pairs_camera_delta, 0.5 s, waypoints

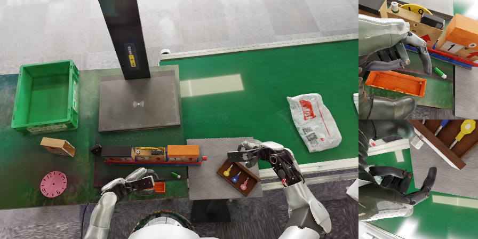R 295 183 1186, -12 76 64, -39 -63 67, 50, tips 23 107 121, 23 167 124, 2 108 56, -15 114 66, -36 110 60. L -110 286 1143, 74 53 41, -32 82 -47, 35, tips 21 -111 124, 23 -156 127, 2 -109 60, -15 -115 69, -37 -114 64. Camera 1300, -1 -43 -90

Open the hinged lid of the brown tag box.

R: position x=-28 y=+13 z=+0 rotation rx=+12.2 ry=+7.3 rz=+2.7 grip=+5 thumb thumb_x=+0 thumb_y=+0 thumb_z=+0 | L: position x=+0 y=+0 z=+0 grip=+2 thumb thumb_x=+0 thumb_y=-1 thumb_z=+0 index index_x=+0 index_y=+1 index_z=+0
